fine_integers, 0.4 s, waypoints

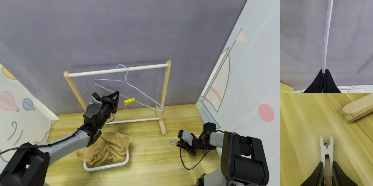R 238 -266 14, 30 67 -68, 91 -42 -1, 14. L 438 55 261, 89 -45 0, -2 -4 100, 3. Camera -46 -44 839, 64 -3 -77, -8 -100 -3
23796,-26635,1397,-21351,-13619,-9307,1351,43762,5472,26091,14189,8267,8978,314

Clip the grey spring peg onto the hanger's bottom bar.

24240,-26051,6412,-23331,-11130,-10144,0,43767,5482,26097,14189,8275,8979,0
